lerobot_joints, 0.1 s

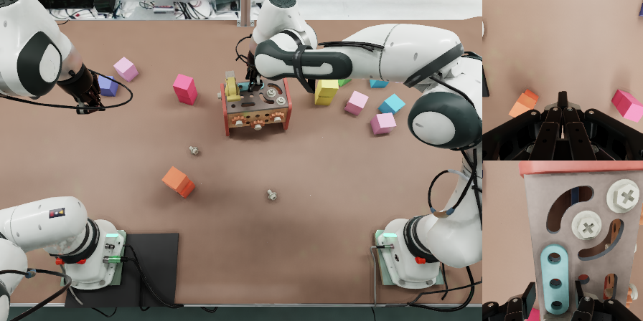R joints 28 36 17 -87 -1 130 126, 526 -2 174, -1 20 -98, -99 -11 -1, 51. L joints 14 -44 -26 -145 -18 104 -92, 330 422 341, 0 0 -100, 100 1 0, 1. Camera -87 27 1040, 35 0 -94, 0 -100 0
{"right_j1.pos": 28.2, "right_j2.pos": 35.9, "right_j3.pos": 17.2, "right_j4.pos": -86.7, "right_j5.pos": -0.6, "right_j6.pos": 129.6, "right_j7.pos": 125.8, "right_grip.pos": 58, "left_j1.pos": 13.6, "left_j2.pos": -44.0, "left_j3.pos": -26.2, "left_j4.pos": -145.3, "left_j5.pos": -17.8, "left_j6.pos": 104.2, "left_j7.pos": -92.3, "left_grip.pos": 1}

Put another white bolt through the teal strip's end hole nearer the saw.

{"right_j1.pos": 28.0, "right_j2.pos": 35.3, "right_j3.pos": 17.4, "right_j4.pos": -87.3, "right_j5.pos": -0.4, "right_j6.pos": 129.6, "right_j7.pos": 125.6, "right_grip.pos": 57, "left_j1.pos": 13.6, "left_j2.pos": -44.0, "left_j3.pos": -26.2, "left_j4.pos": -145.3, "left_j5.pos": -17.8, "left_j6.pos": 104.2, "left_j7.pos": -92.3, "left_grip.pos": 0}
